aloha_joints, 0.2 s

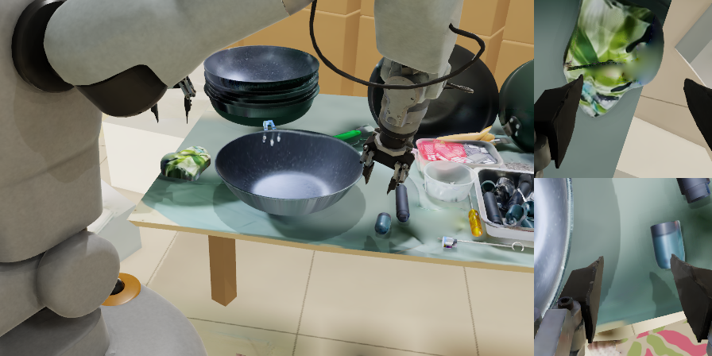R joints 70 45 -138 94 138 -26 -2, 525 -311 107, 29 25 -92, 10 -97 -23, 43. L joints 116 60 -63 -96 -24 -8 51, 478 193 133, 3 -1 -100, -62 79 -3, 64. Camera -386 -689 674, 71 50 -50, 58 -81 1
[2.019, 1.042, -1.106, -1.671, -0.417, -0.137, 0.892, 0.70, 1.220, 0.788, -2.401, 1.641, 2.417, -0.447, -0.043, 0.47]

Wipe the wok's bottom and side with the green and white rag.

[2.027, 1.073, -1.103, -1.663, -0.312, -0.208, 0.861, 0.64, 1.274, 0.699, -2.417, 1.722, 2.484, -0.406, -0.031, 0.48]
